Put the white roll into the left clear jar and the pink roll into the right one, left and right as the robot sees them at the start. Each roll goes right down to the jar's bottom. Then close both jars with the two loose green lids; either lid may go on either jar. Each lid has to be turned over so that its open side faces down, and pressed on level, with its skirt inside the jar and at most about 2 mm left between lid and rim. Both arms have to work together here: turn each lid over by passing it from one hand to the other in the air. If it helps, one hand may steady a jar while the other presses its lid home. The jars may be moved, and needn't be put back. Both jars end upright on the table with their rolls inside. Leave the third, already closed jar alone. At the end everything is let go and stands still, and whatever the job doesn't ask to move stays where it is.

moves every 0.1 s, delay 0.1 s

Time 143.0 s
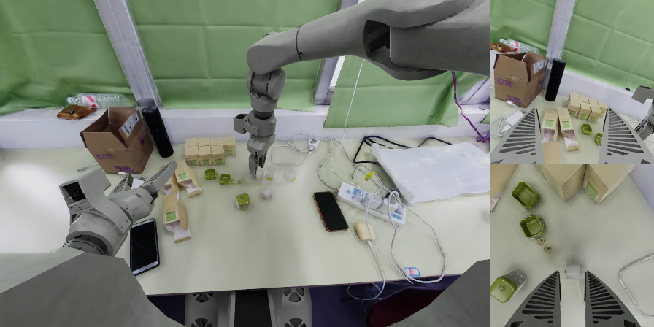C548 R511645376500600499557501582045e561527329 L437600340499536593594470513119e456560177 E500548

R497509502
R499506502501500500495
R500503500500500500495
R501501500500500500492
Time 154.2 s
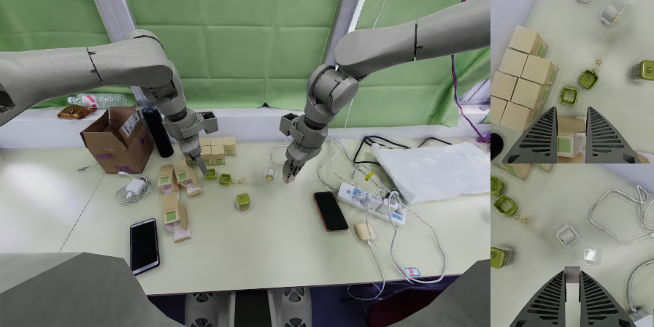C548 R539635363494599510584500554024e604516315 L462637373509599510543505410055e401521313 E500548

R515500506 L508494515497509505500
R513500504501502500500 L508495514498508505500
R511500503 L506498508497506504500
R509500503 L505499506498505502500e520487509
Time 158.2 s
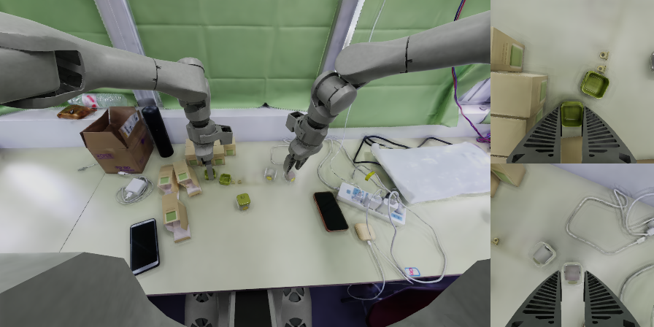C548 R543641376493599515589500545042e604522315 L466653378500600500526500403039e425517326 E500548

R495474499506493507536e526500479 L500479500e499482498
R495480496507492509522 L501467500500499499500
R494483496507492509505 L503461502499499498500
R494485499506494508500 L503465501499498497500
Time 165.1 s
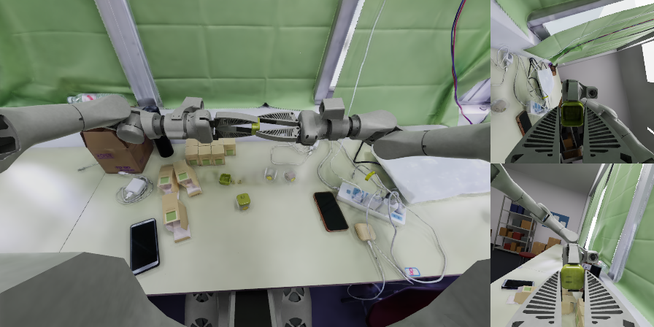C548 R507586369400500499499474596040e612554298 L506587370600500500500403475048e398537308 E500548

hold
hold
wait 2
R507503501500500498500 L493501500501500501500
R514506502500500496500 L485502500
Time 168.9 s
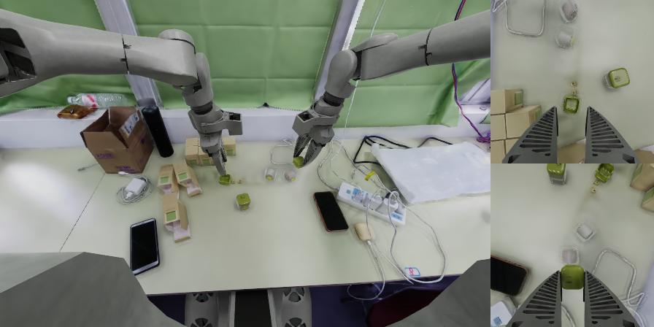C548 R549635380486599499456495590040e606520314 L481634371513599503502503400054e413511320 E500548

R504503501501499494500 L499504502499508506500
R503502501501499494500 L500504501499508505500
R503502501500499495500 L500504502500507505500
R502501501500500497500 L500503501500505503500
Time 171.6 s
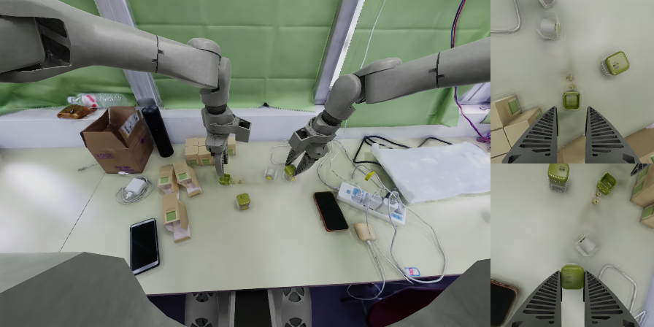C548 R542642375476597508455482588040e612523308 L480637371499600500484500401054e426508325 E500548

R503500500
R503500500
R502501500500500499500
R501502501
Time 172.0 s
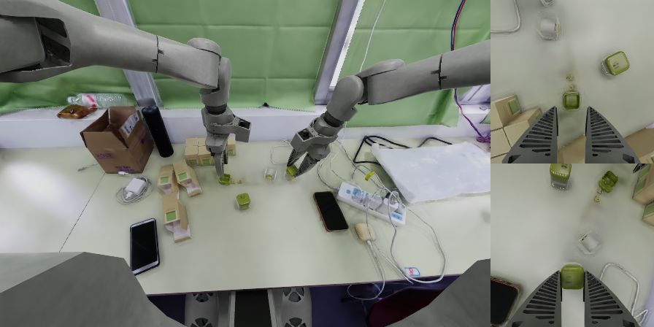C548 R543642375476597508455482588040e612523308 L480637371499600500484500401054e426508325 E500548

R500502501498500492500e486501513
R501503501496501486500
R497503502495500484500
R495502502495500484500
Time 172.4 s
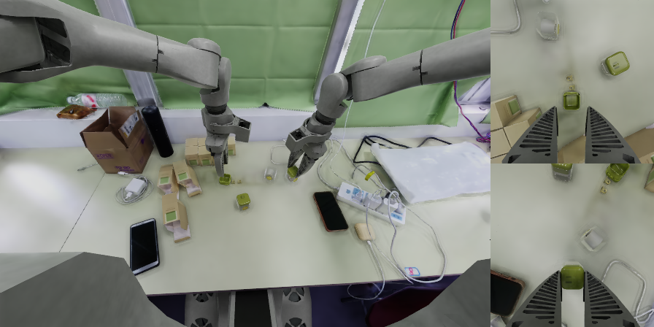C548 R545644375489599504454492588040e607523313 L480637371499600500484500401054e426508325 E500548

R494500502497500490500
R494500501499500497500
R497499500
R497498500
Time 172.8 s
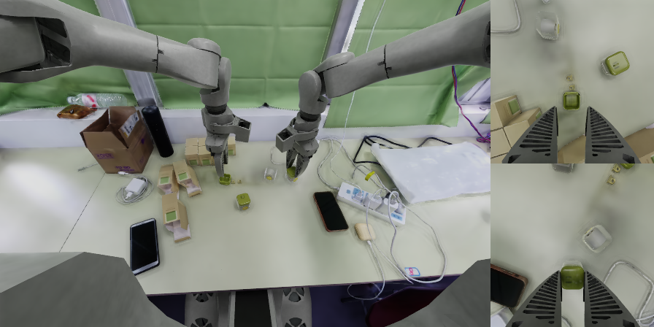C548 R544644375501600500453500588040e597522320 L480637371499600500484500401054e426508325 E500548

R497498500
R497498500
hold
hold
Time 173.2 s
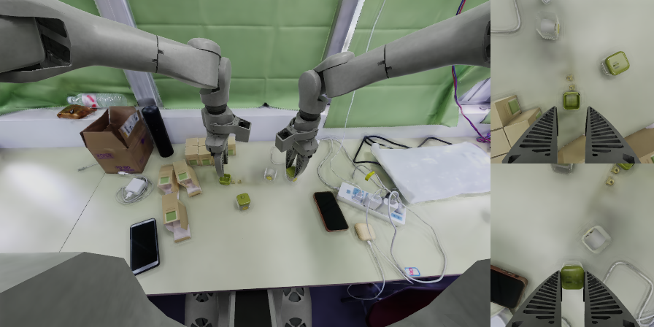C548 R543644375500600500453500588040e597522320 L480637371499600500484500401054e426509325 E500548

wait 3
R500502501 L501511500
R500504501 L502522501
R500506501 L503533500500501499500
R500506501 L504538499
R500504501 L503526497
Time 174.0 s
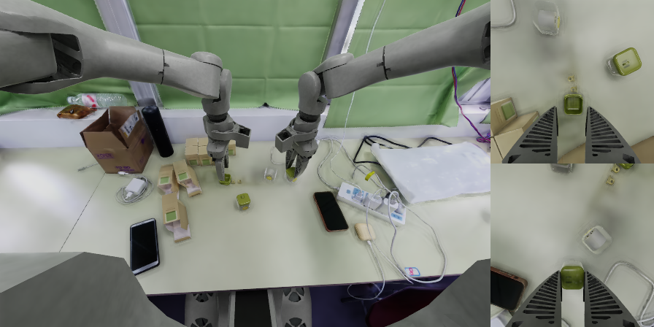C548 R543645375500600500454500589040e597523320 L480645372499600500484500401054e428513326 E500548

R499503501 L502516497
R500503500 L502512500
R500503500501500500515 L502509500500501500495
R500503500501500500515 L502504499500501500495
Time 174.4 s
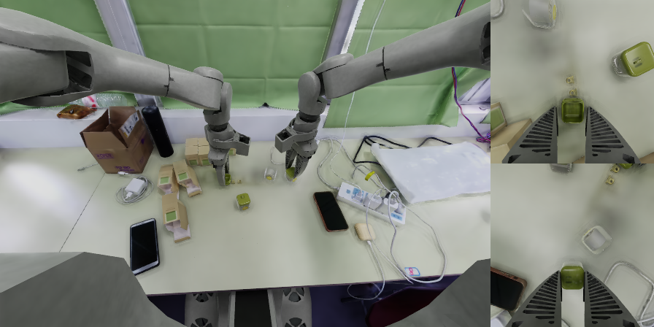C548 R543645375500600500454500589042e597523320 L480652372499600500484500401053e429517327 E500548

R501503500500500500511 L502501499500501499492
R502502500 L502501499500500499492
L502501499500500500492
L502501499500500500492
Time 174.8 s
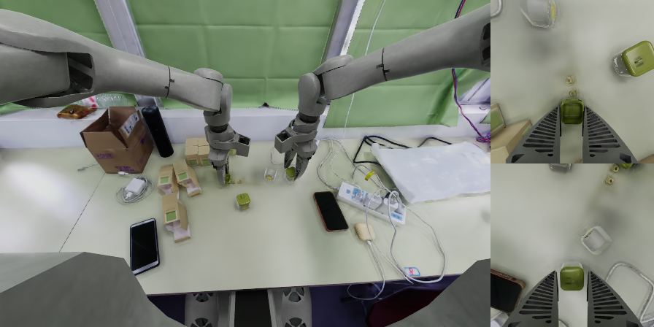C548 R543646375500600500454500589054e597523320 L480652372499600500483500401040e429518327 E500548

L501501499500500500492
L501501500500500500492
L501500500500500500495
L500500500500500500506e497503499
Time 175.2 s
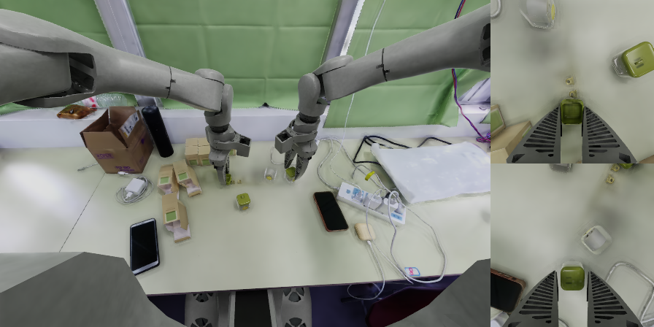C548 R543646375500600500454500589054e597523320 L480652372499600500483500401039e430518327 E500548

R500491500 L500500499e496503499
R500481500 L500501498
R498475500499501503500
R495474500498503507500
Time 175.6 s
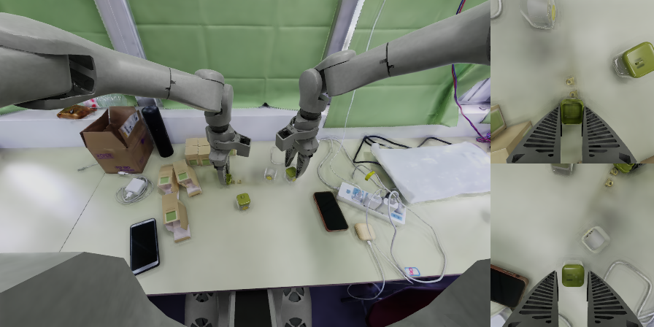C548 R543642375500600500454500589054e598521319 L481652372499600500483500401039e429519327 E500548

R492475500497504510524
R492478499496504511524
R493480501495505512514 L499491499
R492482501495505512500 L499481499
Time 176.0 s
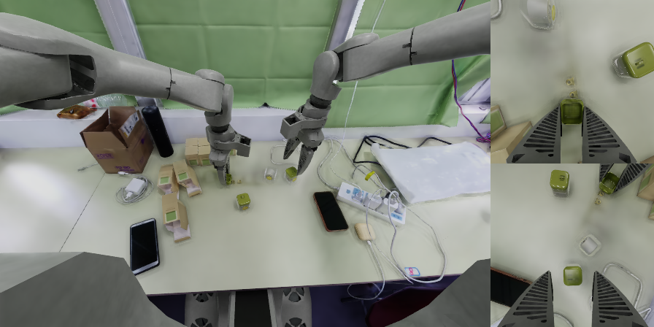C548 R541634374487599495458499591075e603520316 L481652372499600500483500401039e429518327 E500548

R493485500496505512500 L501468501501500498500
R493487499496505511500 L503462502502501497500
R495490500497504509500 L502466503
R494488500496504509500 L504472502504504494500
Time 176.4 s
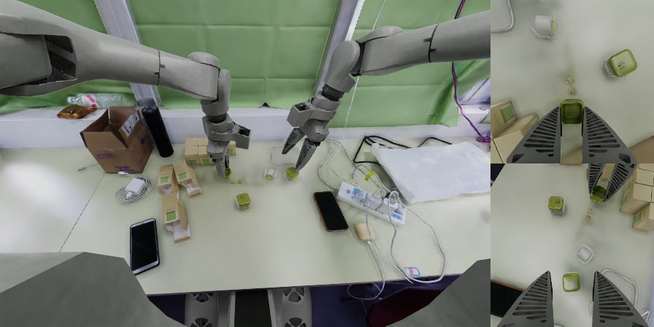C548 R538628374472595491463498593076e608522313 L481642371501600501482501402039e424512325 E500548

R493485499495505512500 L508474501507507489500
R493484499495505513500 L509476502509508486500
R493485499495505513500 L509477504510508485500
R492485499495506513500 L509478503510509485500
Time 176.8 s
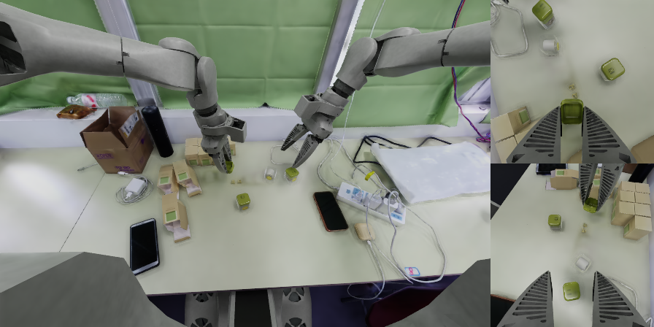C548 R535623373456589487469499595076e610525310 L484633371515598509474513404039e411509318 E500548

R493485499495506513500 L509478503510509485500
R493485499495505513500 L509479502510509485500e461511467
R493485500495505513500 L508480501510509485500e465513467
R493485500495505513500 L507482499509509485500
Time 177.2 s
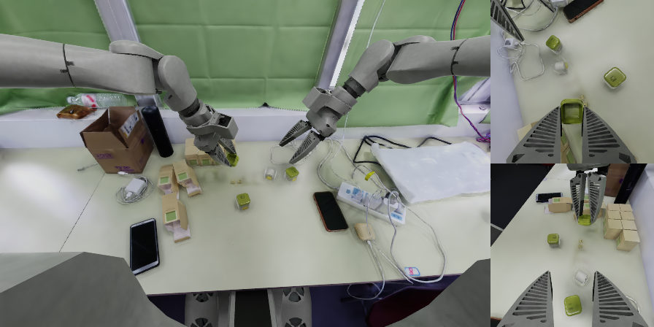C548 R532616372440579485476501597076e613529307 L488624371537591519467532411039e396511307 E500548

R494485499495505513500 L507481499509509485500
R493485499495505512500e504506495 L508481500510509485500
R493485499495506512500e503506495 L507481500510509486500
R494484500495505512500 L506482500509509486500
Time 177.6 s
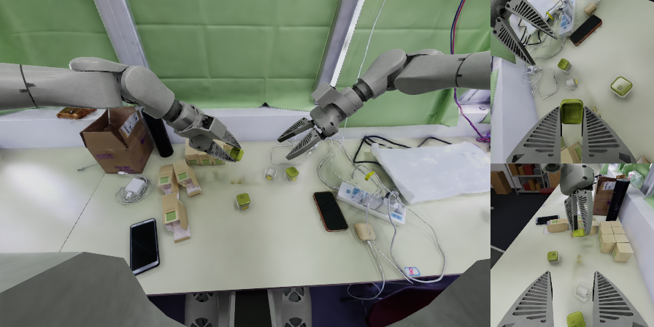C548 R529610372426566484482504598076e614533305 L492616371558578524464550421039e387514296 E500548

R494484500495505513500 L507481500509509486500
R493485500495505513500 L507481500510509486500
R494485499495505513500 L507481499510509486500
R494485499495505513500 L507482498509509486500
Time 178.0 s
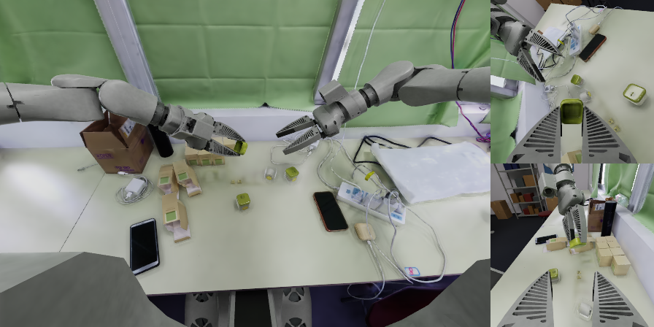C548 R526604371415550485488509599076e615537303 L496608371575561524467567433039e384518292 E500548

R494485499495505513500 L507482498509510486500
R494485499495505513500 L509483498510510486500
R494485499495506512500 L509483497510510486500
R494485499495506512500 L509484495509510486500
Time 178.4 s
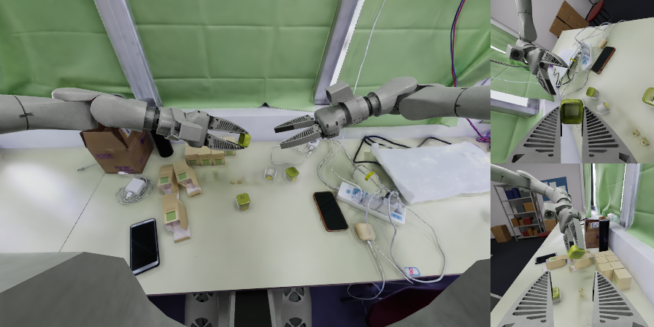C548 R523598371407534488493514599076e615542300 L499600371589541521475581447039e386523296 E500548

R493484500496505513500 L510484495508510486500
R493485499496505513500 L510484495508510486500
R493485498495505513500 L510484495509510486500
R493485498495504512500 L510485494508510486500
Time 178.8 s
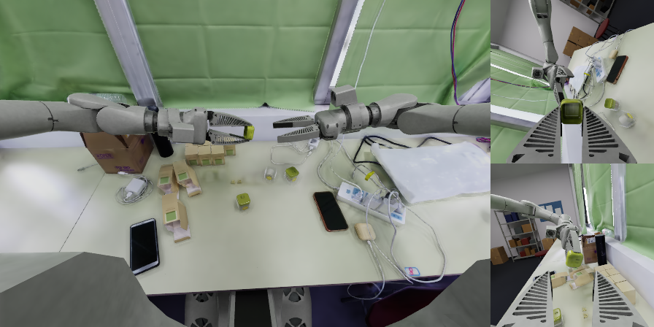C548 R521592371402516494497519598076e617546297 L502592370597520513486592462039e393530304 E500548

R494487498496503511500 L511486494508510486500
R495489499497503509500 L509491494506508489500
R496491499497503507500 L508495495503506492500
R498494500499502504500 L505499496501503496500
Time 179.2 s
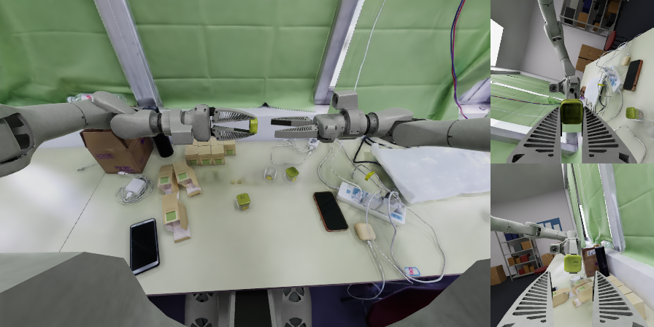C548 R519588370400503498499525597076e617550295 L505586369600502503499597474038e403538311 E500548

R499496502 L503500498
R500497503
R500497503
R500497503
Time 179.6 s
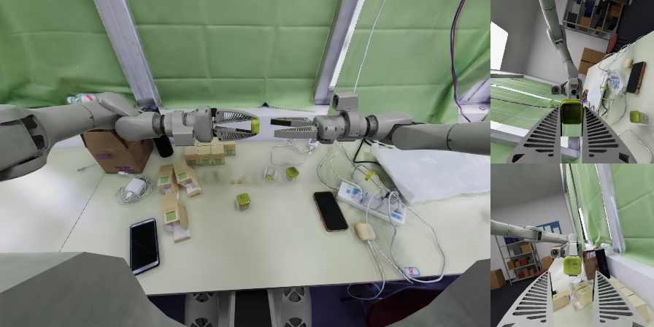C548 R518587369400501499499525597076e617550294 L506586369600500502501597474038e405540313 E500548

R500496503
R500498502
hold
hold
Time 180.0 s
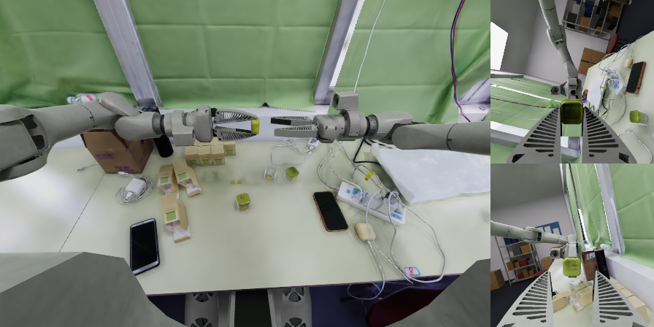C548 R519587370400500499499525597076e617550294 L506586369600500502501597474038e405540313 E500548

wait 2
R493499500
R487499499
R479499497
R475499496 Le503492504
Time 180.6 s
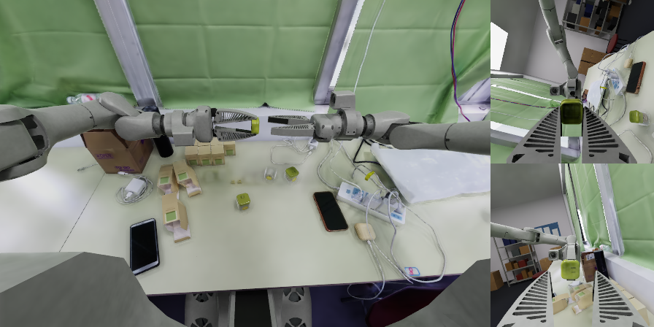C548 R515586371400500500500525597076e617550294 L506586369600500501500597474039e405540313 E500548

R478500496 Le503490505
R484501496 L500495504
R489502497
R492502497 L500502499
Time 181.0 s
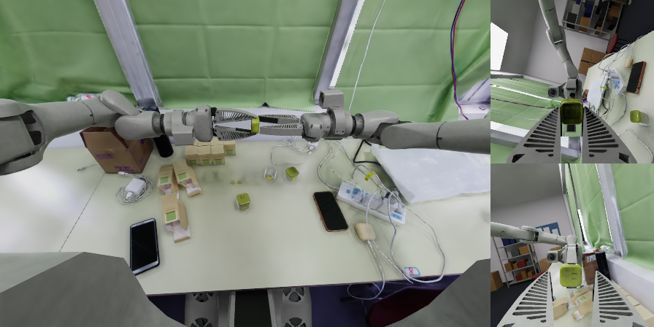C548 R508585370400500500500525597076e616550296 L506586369600500501500597475039e406538314 E500548

R496502497500499499495
R498502496500499499495
R499502497499499499492
R500503497499499499492
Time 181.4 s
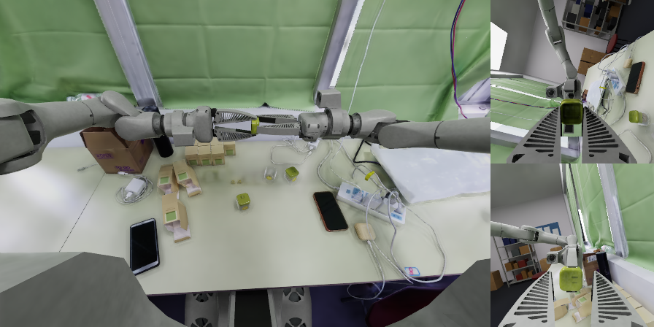C548 R507585370400500500500525597070e616550296 L506586369600500501500597474039e406538314 E500548

R500503498499499500492e500504498
R500503497500499500492e500505497
R500503497500500499492
R500501499500500500492
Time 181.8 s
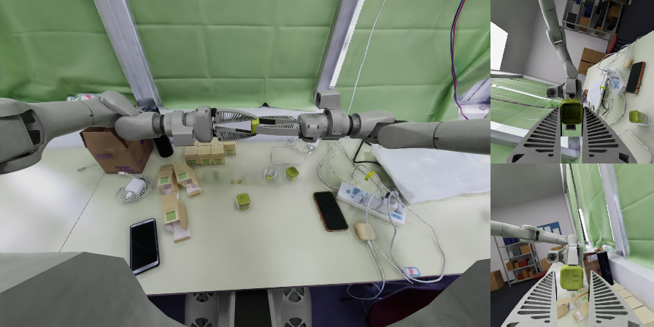C548 R507586370400500499499525597057e616551296 L506586369600500501500597474039e406538314 E500548

R501500500500500500492
R500500500500500500492
R500498501500500500492
R500499500500500500492
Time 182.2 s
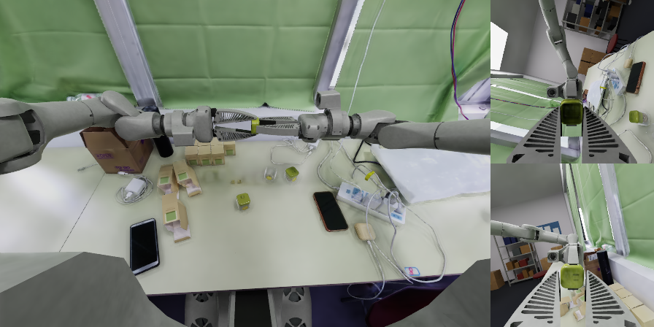C548 R507586370400500499499525597045e616551296 L506586369600500501500597474039e406538314 E500548

R500500500500500500492
R500500500500500500492
R500500500500500500495
R500500500500500500495
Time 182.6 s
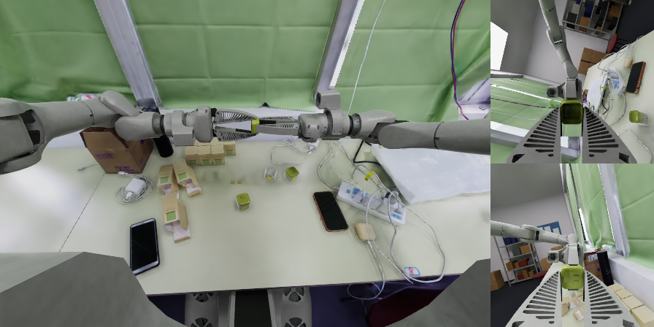C548 R507586370400500499499525597040e616551296 L506586369600500502500597474039e406538314 E500548

R500500500500500500506
hold
L500500500500500500516
L500500500500500500516
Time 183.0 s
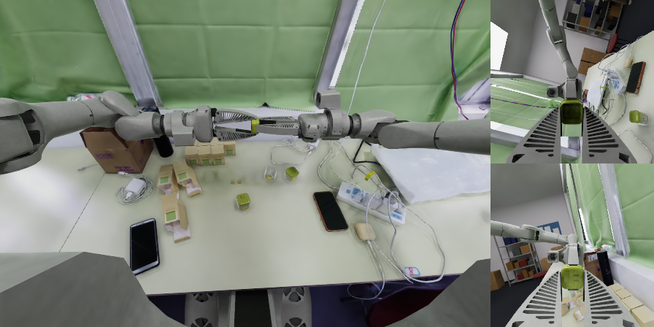C548 R507586370400500499499525597040e616551296 L506586369600500502500597474041e406538314 E500548

L500500500500500500511
hold
hold
hold
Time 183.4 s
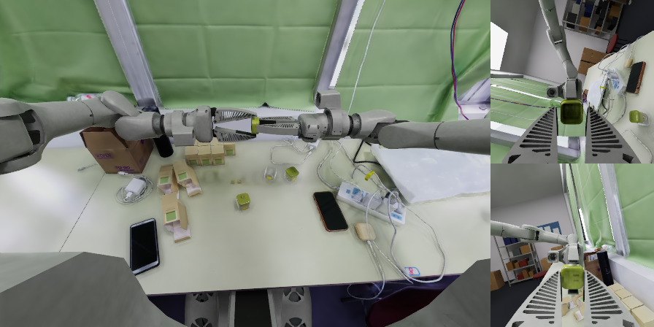C548 R507586370400500499499525597040e616551295 L506586369600500502500597474053e405538314 E500548

hold
R506503500500500498500 L491500500500500501500
R511506501500500497500 L482500500499499502500
R516517502500500491500 L473499501499496508500
R519528503500500485500 L469498500499493513500e461464473
R519531506500501482500 L466495503500490516500e456455463
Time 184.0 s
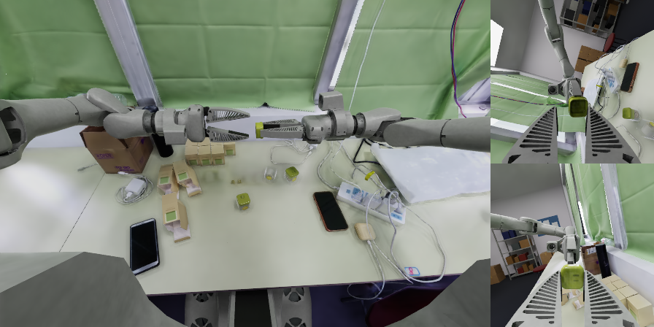C548 R511592369400510498501525597040e617549295 L499587368600507504495596472053e400533310 E500548

R516530506500501481500 L467490506501489517500
R516530506500501481500 L474489506501491514500
R516530506501500482500e503490500 L481491505501493510500
R515531505501500482500e502492502 L490495504501496505500
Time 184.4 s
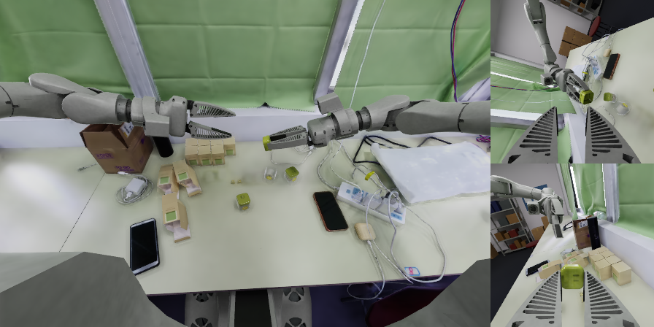C548 R518605371407536499508524597040e619543295 L489585368595527516479593469053e387520297 E500548

R514531504500501481500 L496498502
R512525503499501481500
R510518504500500481500
R507514503500500481500
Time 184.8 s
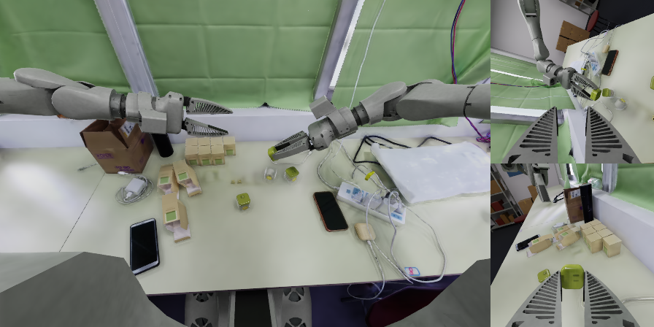C548 R524618373420559500515521597040e619538297 L487584369594529518477592469053e385518293 E500548

R505512502500500481500
R505512501500499481500
R505512501500499481500e489490517
R505512501501499481500e486491519
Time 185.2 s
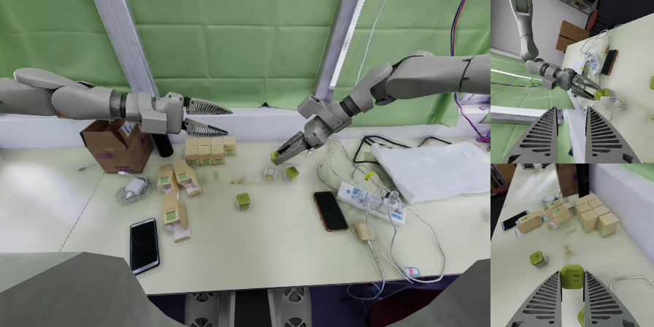C548 R527623374438579500520516597040e617532302 L487584369594530519477592469053e385518293 E500548

R504514498500499481500
R505513499500499481500
R505513501500499480500
R505513500500499481500 Le502496503
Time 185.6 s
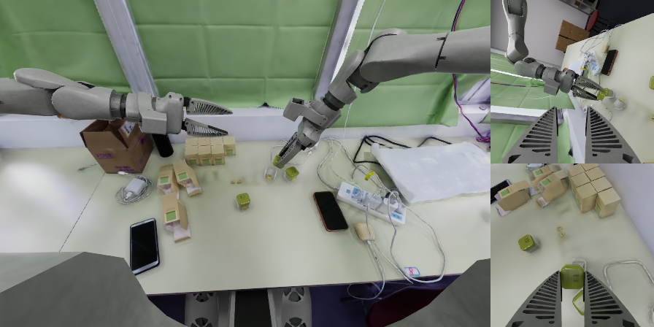C548 R530629374461592500524510597040e610528310 L487584369594530519477592469053e385517293 E500548

R504512500500500483500 Le502495503
R503508499499500488500 L501496503
R502507499499500490500 L500500501
R503507500500500491500e480502512 L499502499
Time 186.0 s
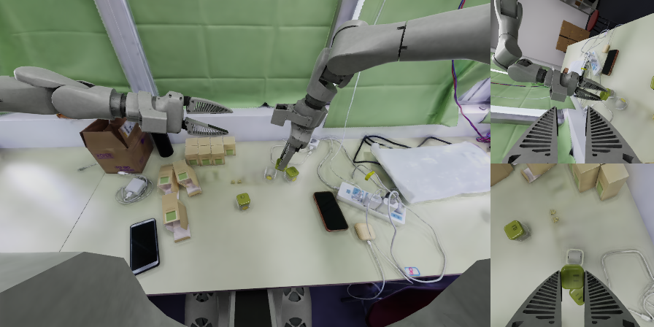C548 R532633375481598500525505597040e599525318 L487584369594529519477592469053e385516294 E500548

R502507499500500491500 L499502499
R502506500500500492500
R501504500500499494500
R500504500500499494500
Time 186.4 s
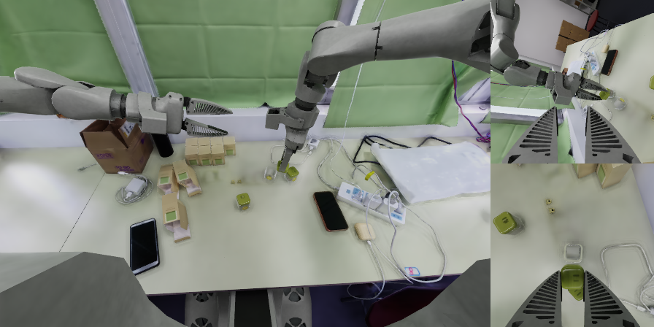C548 R533635375493600500526502597040e592526322 L487584369594530519477592469053e385516294 E500548

R503506500500500493500
R503506500500500494500
R502504499e491493504
R501502499e496493502
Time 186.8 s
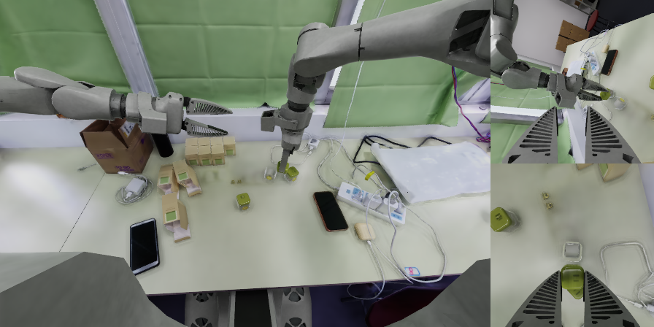C548 R534637374500600500526500597040e587526325 L487584369594530519477592469053e385516294 E500548

R498497504
R498499502
R498499501
R499499501
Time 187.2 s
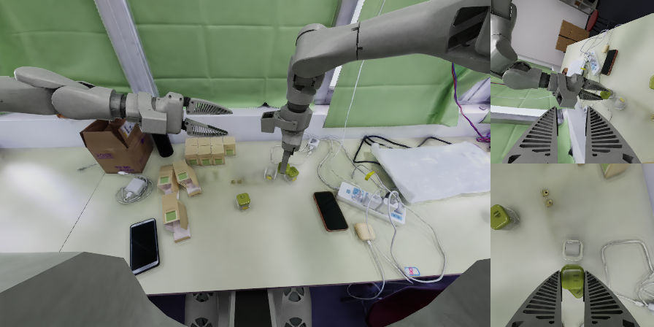C548 R534637375501600500526500597040e586524325 L487584369594530519477592469053e385516294 E500548

hold
hold
hold
hold
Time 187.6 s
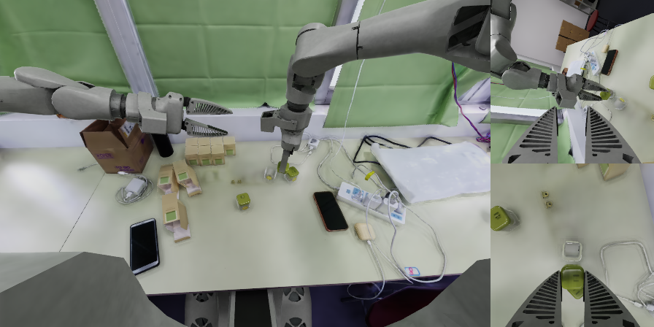C548 R534637375500600500525500597040e587524325 L487584369594530519477592469053e385516294 E500548

R495502501503501502500
R490503503506502504500
R484506503510504506500
R481508503513504507500
R490509497508503504500e515509492
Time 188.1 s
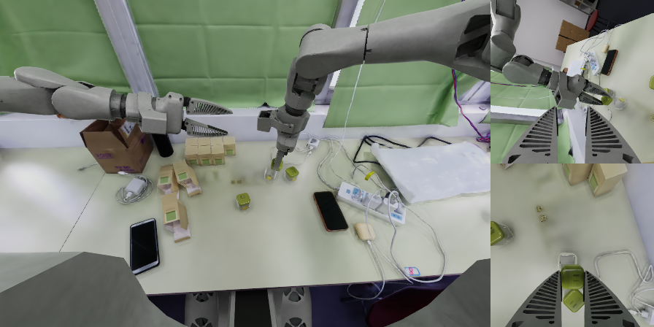C548 R527637379493599513529489595040e590528323 L487584369594530519477592469053e385516294 E500548

R494509495505502503500e510501495
R489501506508502504500
R493504501505501503500
R499509496
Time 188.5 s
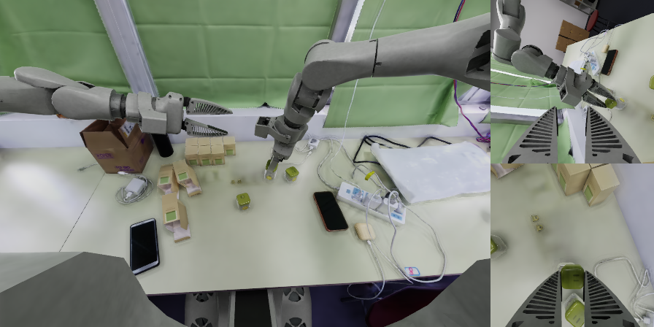C548 R524639379489597523533482593040e595531321 L487584369594530519477592469054e385516294 E500548

R501507497
R502504497e501494500
R502502496e502492500
R500498498
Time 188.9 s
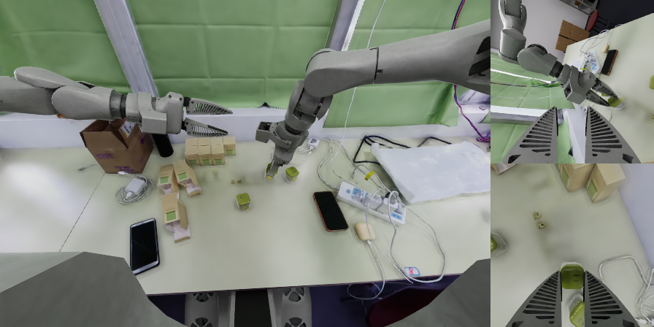C548 R524642377489597523533482593040e596532320 L487584369594530519477592469054e385516294 E500548

R500500497
R502502497499500499500
R502503497498500499500
R502504497492500496500
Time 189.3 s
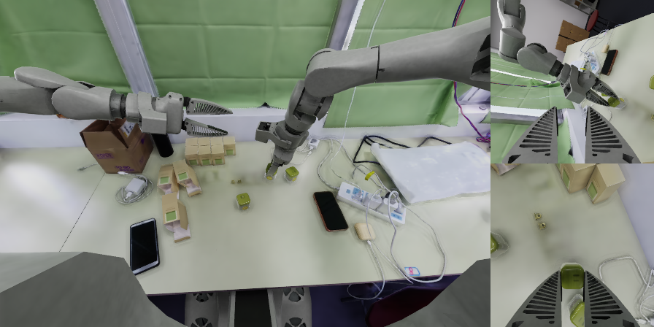C548 R524642376489597523533482593040e595530321 L487584369594530519477592469054e385516294 E500548

R502504499487500493500e462485519
R500502503485500492500e450484521
R497499507486499492500
R497498506492499495500
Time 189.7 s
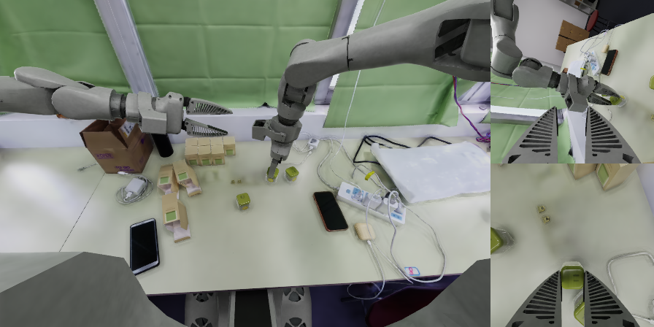C548 R525644375497600504533497594040e583527326 L487584369594530519477592469054e385516294 E500548

R497498503
hold
R502500500
R503500500
